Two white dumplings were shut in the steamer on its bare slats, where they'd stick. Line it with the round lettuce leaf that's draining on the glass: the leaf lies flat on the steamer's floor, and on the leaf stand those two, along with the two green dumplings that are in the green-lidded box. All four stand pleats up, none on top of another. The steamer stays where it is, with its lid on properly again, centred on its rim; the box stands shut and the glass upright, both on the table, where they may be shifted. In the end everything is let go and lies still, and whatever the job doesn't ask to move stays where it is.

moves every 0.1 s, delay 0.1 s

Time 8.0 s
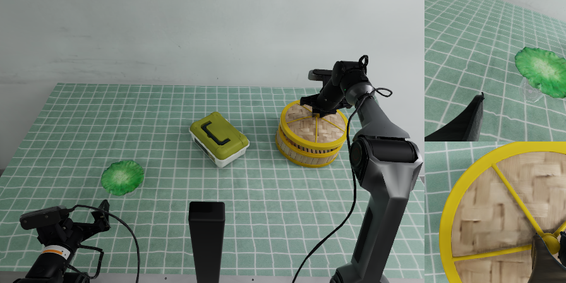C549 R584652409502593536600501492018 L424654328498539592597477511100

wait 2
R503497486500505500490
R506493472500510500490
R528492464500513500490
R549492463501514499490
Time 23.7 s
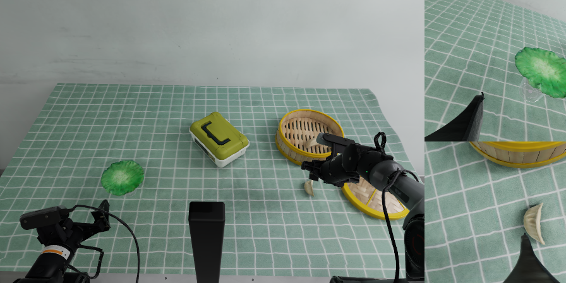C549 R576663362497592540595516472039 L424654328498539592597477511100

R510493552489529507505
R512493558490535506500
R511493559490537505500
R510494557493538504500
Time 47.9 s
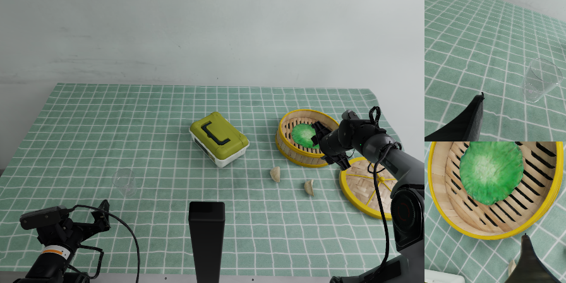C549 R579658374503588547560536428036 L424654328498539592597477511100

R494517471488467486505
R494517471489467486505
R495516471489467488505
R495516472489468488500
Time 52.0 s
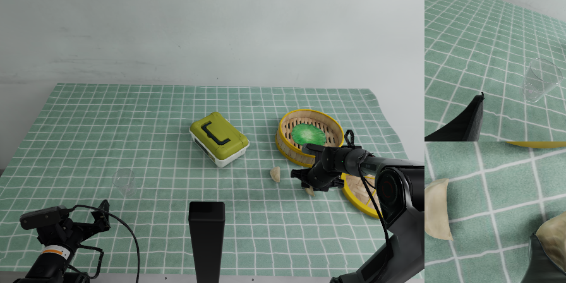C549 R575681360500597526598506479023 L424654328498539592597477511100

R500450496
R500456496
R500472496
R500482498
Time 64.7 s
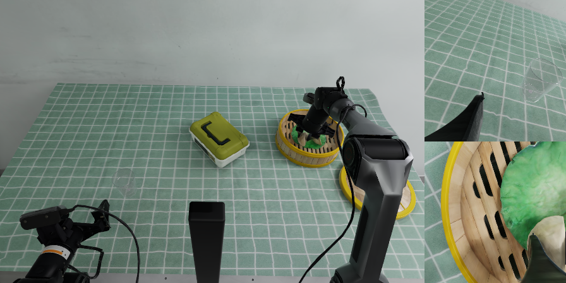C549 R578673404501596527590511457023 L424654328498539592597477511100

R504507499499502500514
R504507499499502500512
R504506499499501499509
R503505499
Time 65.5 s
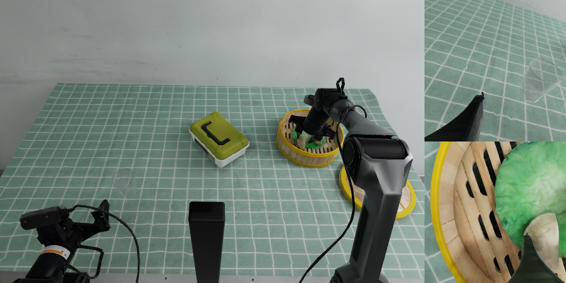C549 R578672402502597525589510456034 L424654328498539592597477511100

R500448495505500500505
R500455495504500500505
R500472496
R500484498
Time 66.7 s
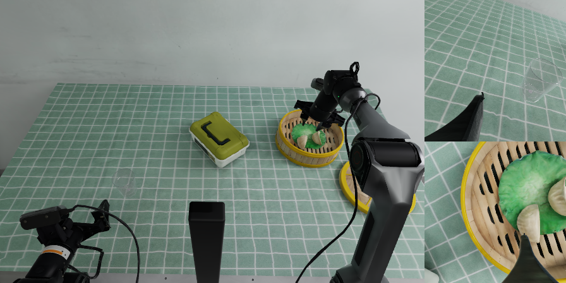C549 R579656401502595530589512456038 L424654328498539592597477511100

hold
hold
R485500499502492501500
R469499499504485501500
R450499499507475502500
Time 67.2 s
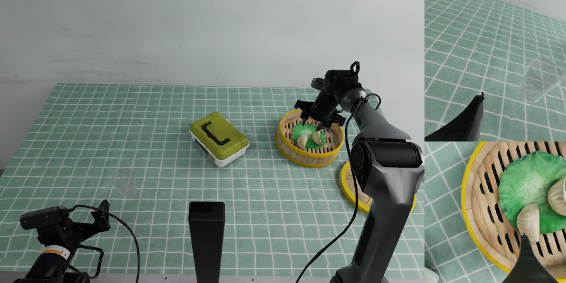C549 R577656401501595531591512461038 L424654328498539592597477511100

R434499499510468504500
R426498499511465504500
R425497499511464504500
R425497499511464504496
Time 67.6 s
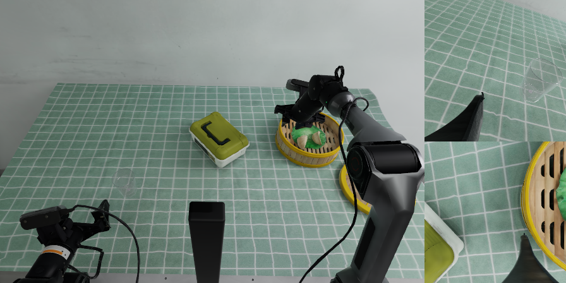C549 R555655400484591538598518498038 L424654328498539592597477511100

R426498498511464504500
R427498497511464504500
R427500497511464504500
R436502498509469504500
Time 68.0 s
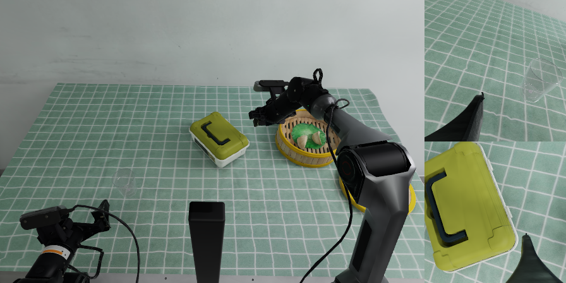C549 R529653399463585537588520543035 L424654328498539592597477511100

R445502500508474504500
R466502501505484502500
R482503501503492501500
R492504501501497501500
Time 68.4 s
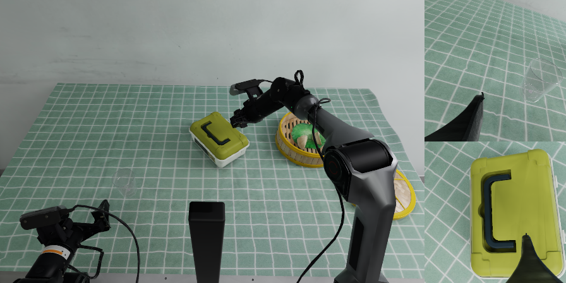C549 R518652399455582535579518559035 L424654328498539592597477511100

R496505501
R496505501
R497505501
R498505501
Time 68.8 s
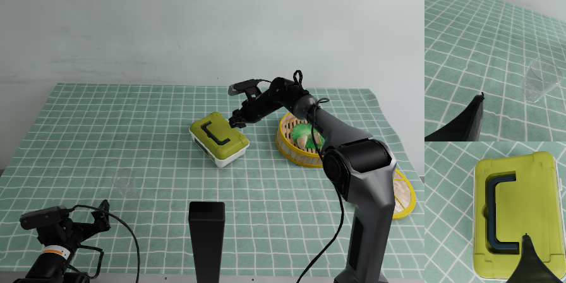C549 R517653399454582534578519560035 L424654328498539592597477511100

R498503501
R499502501
hold
hold
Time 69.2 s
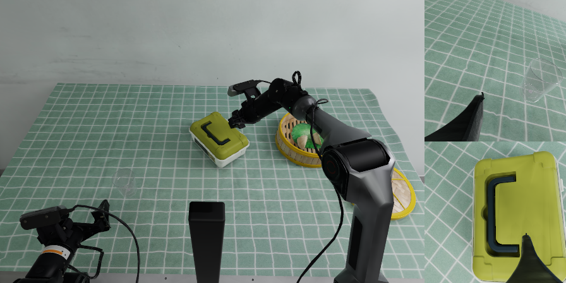C549 R517654400454582534578519560035 L424654328498539592597477511100

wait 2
R497503502500500500508
R494505504500500500508
R489509507500500500522
R485509510500500500518
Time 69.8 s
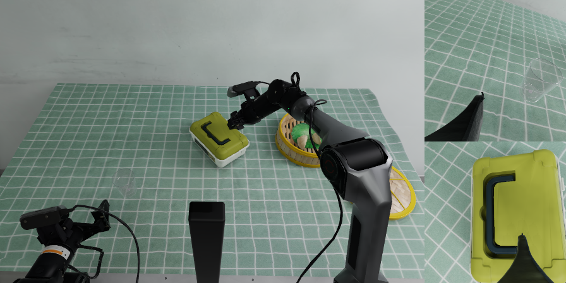C549 R516656401454582534578519560055 L424654328498539592597477511100

R483510511500500500528
R483511512500500500520
R485511512500500499524
R487510511501500499516
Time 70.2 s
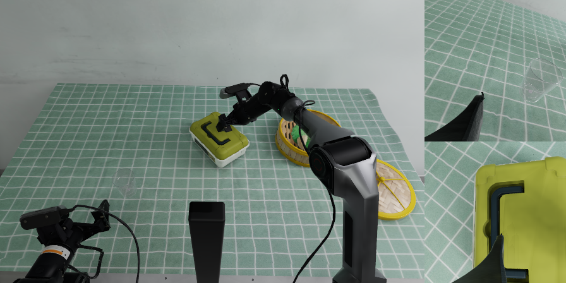C549 R510660404453582533577520561085 L424654328498539592597477511100

R491510508501500499513
R494511506501500499506
R497512504
R499512503
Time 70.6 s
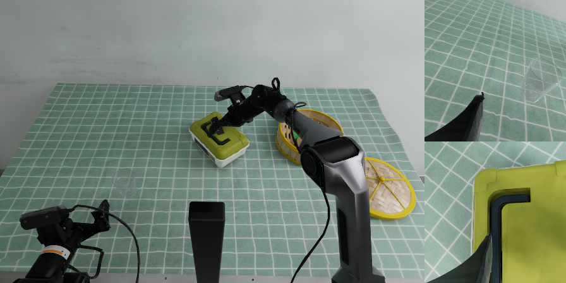C549 R508665406453582533577519561098 L424654328498539592597477511100

R500513502
R500514500
R499511499
R500508498
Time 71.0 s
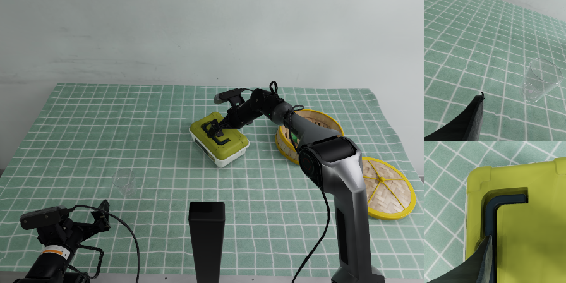C549 R508667407453581535577519561098 L424654328498539592597477511100

R500508497
R500508497
R501507497498499499494
R501506497498499499494
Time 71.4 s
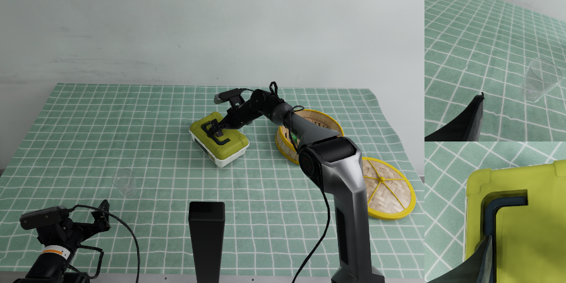C549 R508667407453581535577519561096 L424654328498539592597477511100

R501506497498499499478
R502506497498500498481
R502506498498500498486
R503506498498500499486
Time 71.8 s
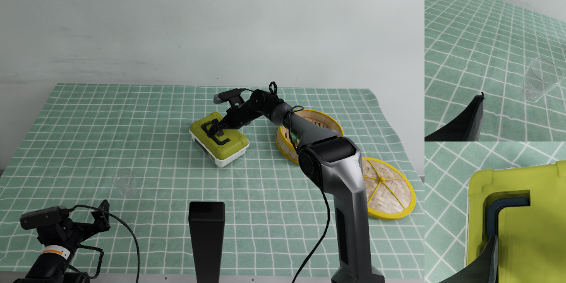C549 R507667407453581535577519561088 L424654328498539592597477511100

R503503498496501502486
R503500498493502505490
R502495497490502509490
R502491498487504513490
R502489497486505515490
R502488497487505515490
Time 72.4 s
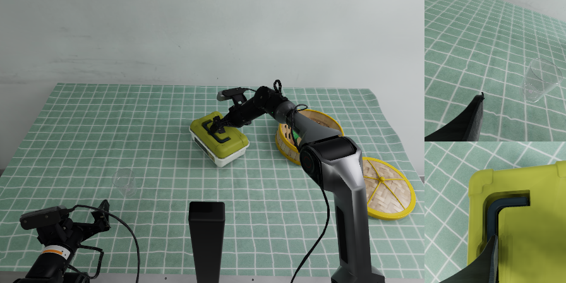C549 R508665408444578529576534555088 L424654328498539592597477511100

R502488497487505515490
R502488498488505515490
R503488499488505516490
R504488499488505516490
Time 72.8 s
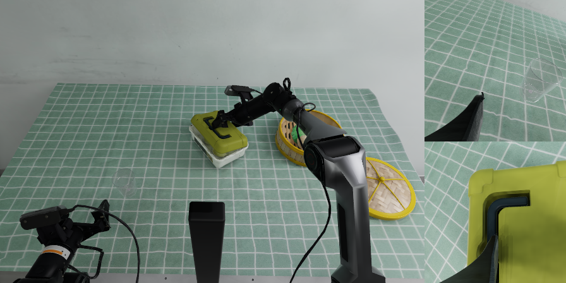C549 R509663408435572524573549548087 L424654328498539592597477511100

R504489500489505516490
R504489500489504516490
R504489500489504516490
R504489499489504516490
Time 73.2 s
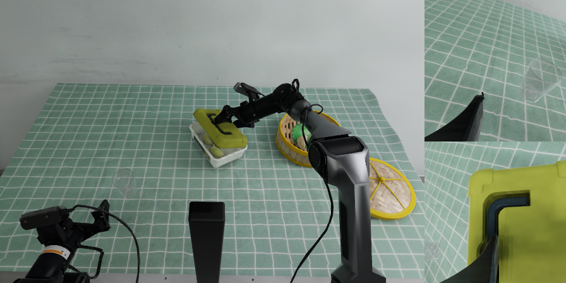C549 R510661409425563521566565538087 L424654328498539592597477511100

R504490499491503514490
R503490498493503512490
R502492498495502508490
R502493498496501505490
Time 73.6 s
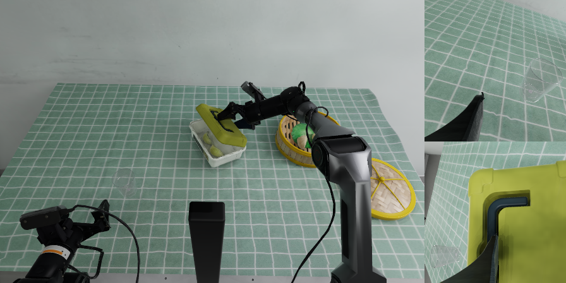C549 R511660409419555520559575531087 L424654328498539592597477511100

R501493498497500503490
R501494498498500502490
R502494498498500502490
R502494498498500502490
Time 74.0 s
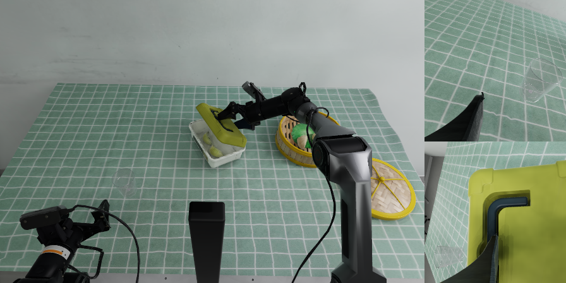C549 R511660409418554519558576530087 L424654328498539592597477511100

R501494498
R501495499
R501496501
R501496501
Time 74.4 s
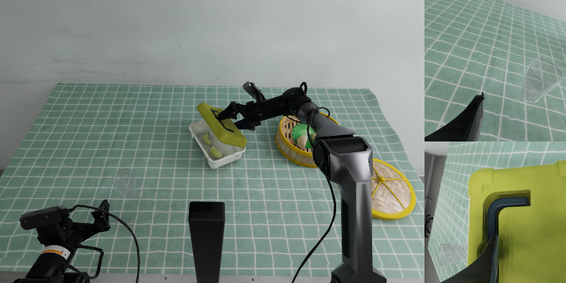C549 R511660408418554518557577529087 L424654328498539592597477511100

R500497501
R500497501
R500497501
R500498501
R500498501
R500498501
R500498501
R500498501
R500498501
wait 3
R500498501501500500514
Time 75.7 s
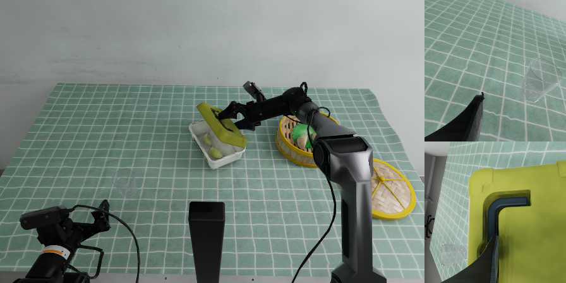C549 R511659408418554518557577528087 L424654328498539592597477511100

R500498500501500500509
R500498501501500500507
R501499501
R509494501501500499500
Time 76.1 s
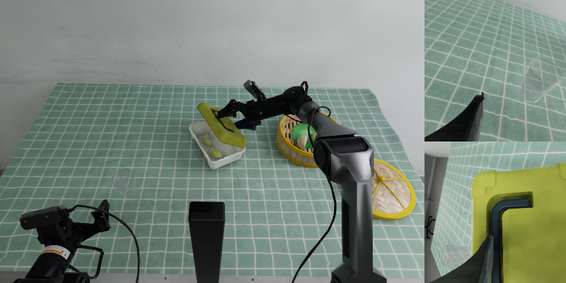C549 R512658408418553519557578528096 L424654328498539592597477511100

R517487500502500497500
R520479492506499488495
R519474483510498480495
R511474476513498473492
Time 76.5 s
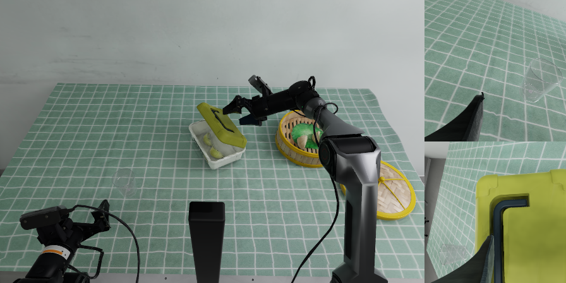C549 R518651407423559522563570532092 L424654328498539592597477511100

R504478473515498469495
R493484473517498468492
R489487473518498468494
R485490475518498468492
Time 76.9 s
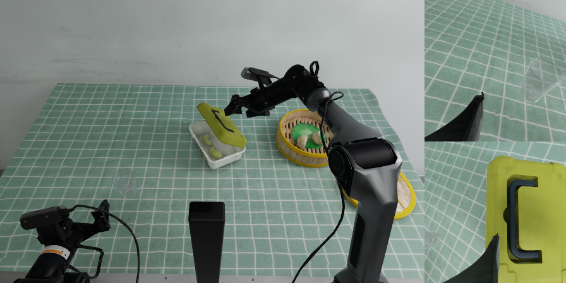C549 R516641398446577533581538545082 L424654328498539592597477511100

R484491477519498469495
R482494479520498469492
R482496480522498470494
R483500482523498470492
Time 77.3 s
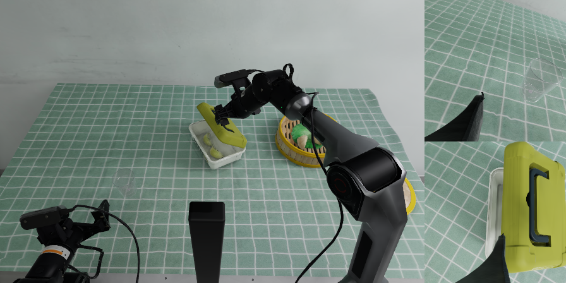C549 R510638389473584548586499551073 L424654328498539592597477511100

R484502483524498471495
R488505484524498471492
R491508485525498472494
R499513486525498472492
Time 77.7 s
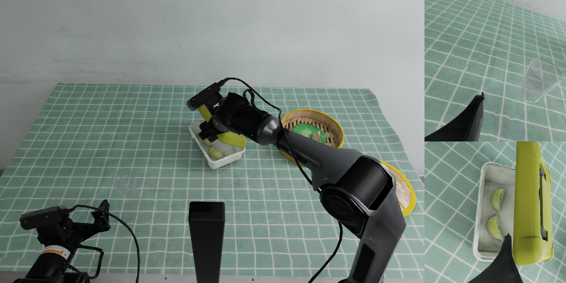C549 R504639382500572570575454547062 L424654328498539592597477511100

R506517488525498472495
R512520491523499475494
R514521493521499478500
R510516496514499485500
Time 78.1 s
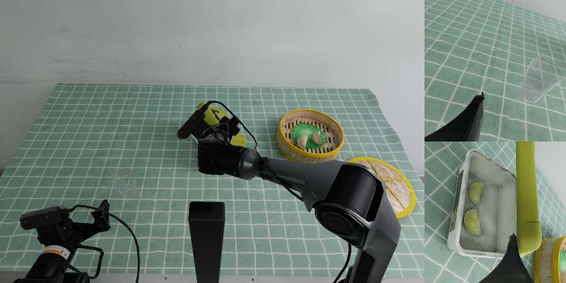C549 R507644378513554583561429536055 L424654328498539592597477511100

R504509499507499491500
R500505500503499496500
R499504500502499497500
R499505500501499497500
